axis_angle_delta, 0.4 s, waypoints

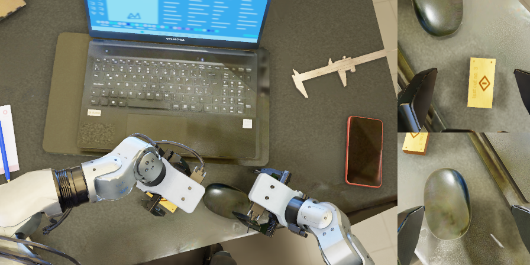R 228 -144 64, 33 61 -72, 88 -47 0, 81. L 224 -5 56, -24 -37 -90, -85 53 1, 76. Camera 150 3 857, 24 -6 -97, 2 -100 7

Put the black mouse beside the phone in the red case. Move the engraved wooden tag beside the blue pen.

right position: -1.3 3.2 -0.3; rotation: 0.14 -0.01 0.99 8.3; gripper: 8.2
left position: 0.3 2.1 -0.6; rotation: 0.72 -0.50 -0.48 4.4; gripper: 7.6
